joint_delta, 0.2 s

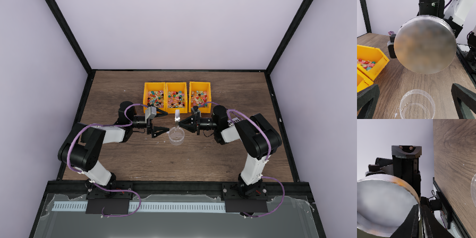R joints 24 104 33 63 -64 88, 273 -14 153, 3 100 -7, -9 -6 -99, 3. L joints -19 93 33 44 65 8, 280 54 164, 9 -99 -14, -99 -11 13, 87. Camera -166 -5 953, 50 0 -86, 0 -100 0

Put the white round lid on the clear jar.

R504487513554483532497 L508535492733564391501
